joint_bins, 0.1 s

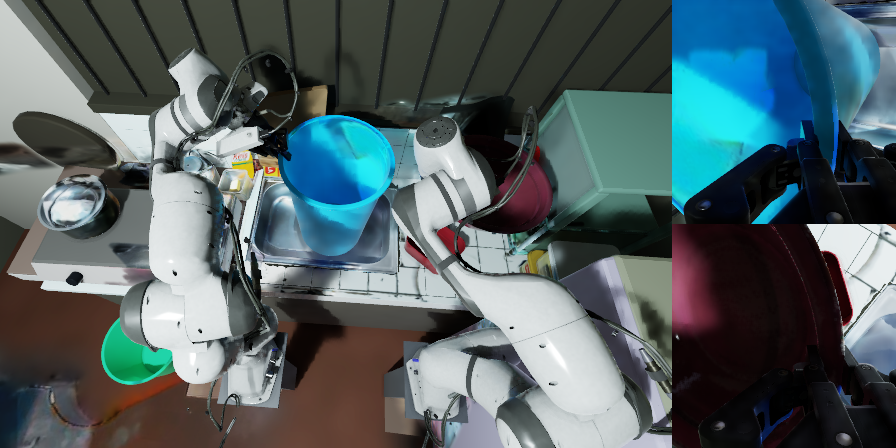R joints 19 -36 6 -126 -19 92 -6, 366 -232 479, 18 -33 -93, -44 82 -38, 19. L joints 30 -16 -21 -107 -35 87 10, 473 209 487, -1 -50 -87, 2 87 -50, 18. Camera -109 25 1225, 46 3 -89, 7 -100 0

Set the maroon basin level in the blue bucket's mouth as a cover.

128 128 128 129 128 128 128 0 125 133 123 122 127 141 128 0
